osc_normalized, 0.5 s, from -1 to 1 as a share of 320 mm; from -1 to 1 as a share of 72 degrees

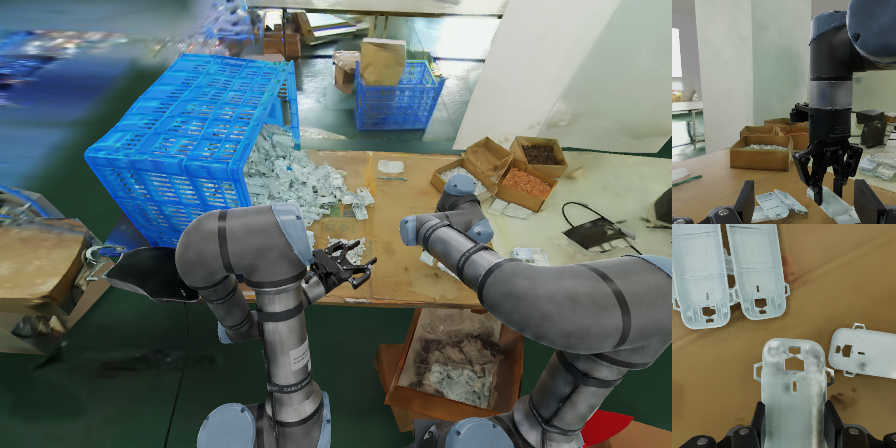R 567 -264 82, -1 0 -100, -46 -89 0, 41. L 456 -30 222, 64 -77 0, -77 -64 0, 71. Camera -61 47 982, 63 1 -78, 5 -100 2

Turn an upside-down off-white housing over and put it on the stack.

[-0.002, -0.046, 0.227, -0.006, 0.003, -0.193, 0.97, 0.123, -0.392, -0.035, 0.000, 0.000, 0.000, -0.60]
